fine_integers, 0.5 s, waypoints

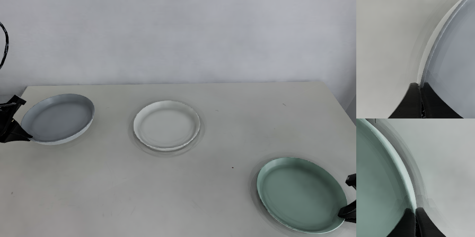R 237 -309 31, 28 37 -89, -58 -68 -46, 4. L 405 382 67, 36 -28 -89, 72 -52 46, 4. Camera 12 10 523, 70 2 -71, 2 -100 -1
23733,-30857,3130,-25148,9175,-1893,404,40459,38154,6666,24057,12218,2760,406

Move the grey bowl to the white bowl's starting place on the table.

23549,-30758,2893,-25286,8903,-2006,1776,40459,38155,6666,24055,12220,2732,0
